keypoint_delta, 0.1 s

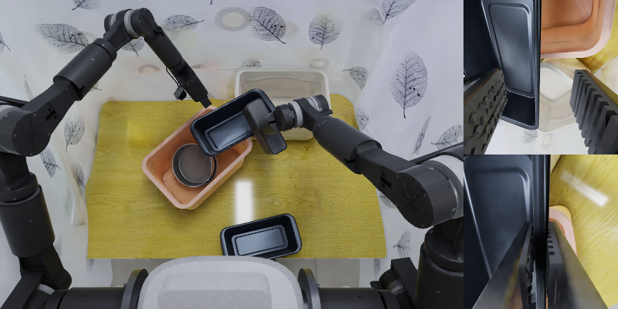R 55 911 396, -16 94 29, 48 33 -81, 7. L -95 846 475, 37 91 -15, -48 33 81, 41. Camera 1182, -1 94 34, 100 2 0

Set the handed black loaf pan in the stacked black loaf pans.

R500500500504502494496498506 L502504499504498497500501505
